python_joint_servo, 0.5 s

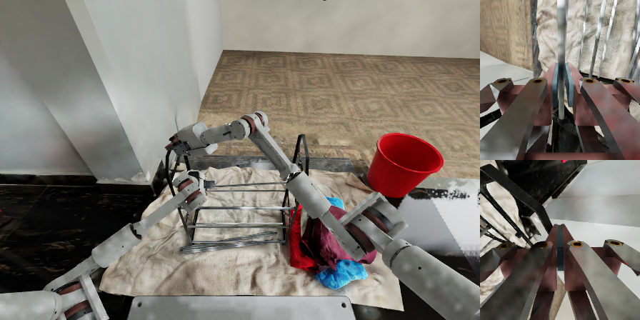R joints 152 -105 -126 -60 42 62 -105, 661 229 561, 43 71 -55, 29 47 83, 0. L joints -108 -90 141 -92 11 79 36, 682 142 327, 57 -5 -82, -82 -5 -57, 8. Torso joints 106. Base. Camera 113 1 1051, 71 0 -71, 0 -100 0
right.servo_j([2.657, -1.836, -2.195, -1.042, 0.728, 1.084, -1.825])
right.gripper.move(0.000)
left.servo_j([-1.887, -1.571, 2.459, -1.613, 0.197, 1.385, 0.623])
left.gripper.move(0.008)
torso.move(0.106)
base.move(0.000, 0.000, 0.000)

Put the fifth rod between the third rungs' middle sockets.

right.servo_j([2.672, -1.842, -2.198, -1.026, 0.725, 1.108, -1.823])
left.servo_j([-1.886, -1.566, 2.455, -1.615, 0.200, 1.391, 0.625])
left.gripper.move(0.000)
